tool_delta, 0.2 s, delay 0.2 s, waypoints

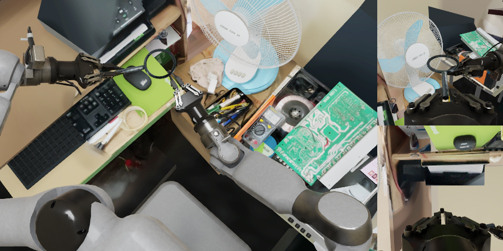R -54 995 422, -55 0 84, -84 0 -55, 6. L -186 935 404, 87 46 19, 21 0 -98, 12. Camera 1173, 0 97 26, 100 0 0

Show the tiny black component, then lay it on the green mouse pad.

R515507499500500500494 L431496410519500490488
